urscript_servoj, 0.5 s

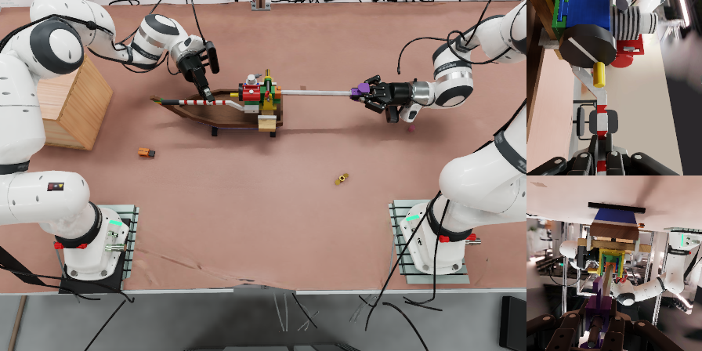R joints -15 30 6 -138 81 89 9, 408 -305 156, 1 100 4, -100 1 -4, 24. L joints 5 60 -30 -84 -37 72 45, 378 165 178, -88 -47 2, 2 -1 100, 12. Camera -225 8 1027, 37 -1 -93, -2 -100 0
servoj([-0.2616, 0.5235, 0.1028, -2.4051, 1.4117, 1.5471, 0.1648]) # right
rq_move(185) # right
servoj([0.0944, 1.0468, -0.5198, -1.4623, -0.6471, 1.2644, 0.7901]) # left
rq_move(220) # left

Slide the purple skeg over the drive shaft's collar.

servoj([-0.2622, 0.5212, 0.1018, -2.4045, 1.4065, 1.5474, 0.2190]) # right
rq_move(254) # right
servoj([0.0949, 1.0468, -0.5187, -1.4623, -0.6471, 1.2618, 0.7902]) # left
rq_move(255) # left
